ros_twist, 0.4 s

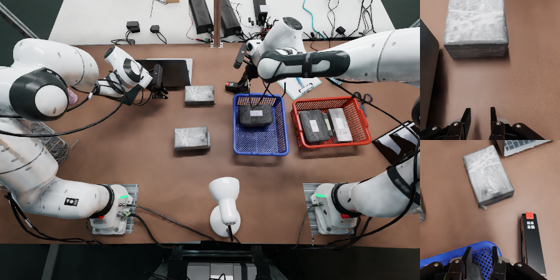R 520 -97 188, 2 36 -93, 94 -33 -11, 31. L 566 307 48, -1 -44 -90, -100 1 1, 30. Camera -11 34 933, 32 2 -95, 0 -100 -2

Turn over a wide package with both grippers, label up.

right_twist: {linear: {x: 0.042, y: 0.082, z: -0.062}, angular: {x: 0.03, y: -0.15, z: 0.33}}
right_gripper: {position: 0.030}
left_twist: {linear: {x: 0.000, y: 0.000, z: 0.000}, angular: {x: 0.00, y: 0.00, z: 0.00}}
left_gripper: {position: 0.030}
